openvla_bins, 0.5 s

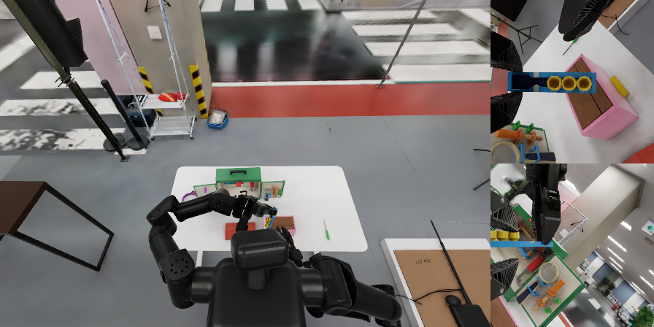R 172 320 1073, -33 -78 53, 66 21 72, 35. L 145 236 1106, 66 21 72, -66 -29 69, 25. Camera 1263, -2 -62 -79

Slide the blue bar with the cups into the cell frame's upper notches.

116 102 142 129 131 127 67 128 128 127 128 128 128 0
